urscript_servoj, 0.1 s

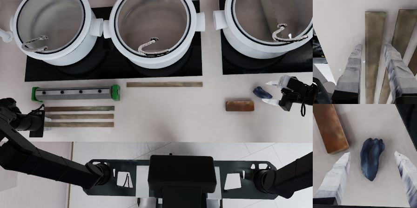R joints -21 107 -61 35 48 -87, 318 -322 63, 27 65 -71, 92 -39 -1, 63. L joints 51 111 -61 36 -6 -40, 189 552 18, 0 1 -100, 100 1 0, 30. Camera 149 -2 851, 15 11 -98, 2 -99 -11
servoj([-0.3703, 1.8701, -1.0608, 0.6054, 0.8334, -1.5116]) # right
rq_move(95) # right
servoj([0.8979, 1.9327, -1.0671, 0.6368, -0.1010, -0.6894]) # left
rq_move(180) # left

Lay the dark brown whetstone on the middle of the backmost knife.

servoj([-0.3703, 1.8701, -1.0609, 0.6054, 0.8359, -1.5116]) # right
rq_move(94) # right
servoj([0.9048, 1.9340, -1.0574, 0.6298, -0.1029, -0.6850]) # left
rq_move(181) # left
